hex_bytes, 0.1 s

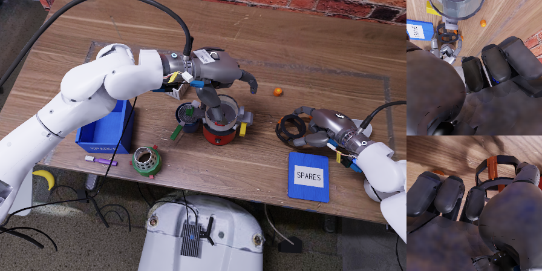R 271 752 304, -45 89 4, -27 -10 -96, 71, tips -59 -125 233, -62 -211 234, -20 -138 138, 3 -141 131, 16 -149 122. L 72 591 308, 24 95 -18, 63 -1 78, 93, tips -83 120 213, -86 228 212, -36 150 119, -14 155 117, 2 161 108. Camera 810, 0 93 36, 100 0 0

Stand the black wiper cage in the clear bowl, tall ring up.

7E78107DF7A5786835B4E80080080080080080080080080080080080080080080072C80D7D88007F5862000800800800800800800800800800800800800800800800
